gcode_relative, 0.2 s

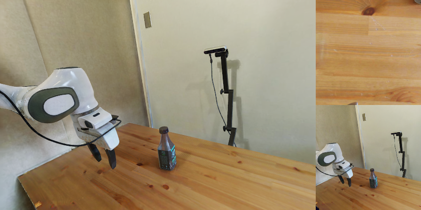R 443 4 145, 14 0 -99, -1 -100 0, 80. Camera 168 -477 472, 76 59 -27, 58 -81 -12

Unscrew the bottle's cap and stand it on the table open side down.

G91 G1 X28.1 Y-19.8 Z26.7 A-0.5 B-0.8 C0.0 S79.6
